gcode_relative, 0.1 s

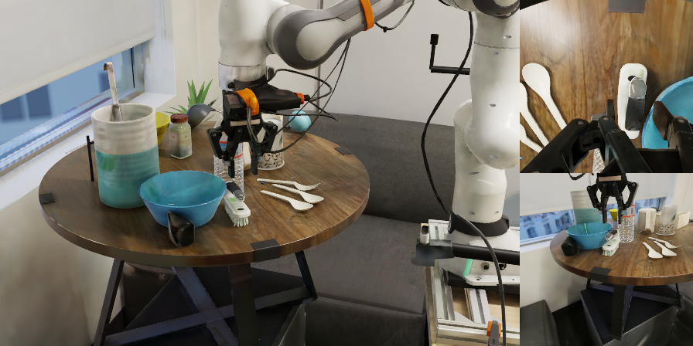R 490 264 108, -1 2 -100, 83 55 0, 45. Camera 230 1366 590, 18 -90 -39, -98 -20 0

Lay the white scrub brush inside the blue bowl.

G91 G1 X0.0 Y0.0 Z0.0 A0.0 B0.0 C0.0 S45.4
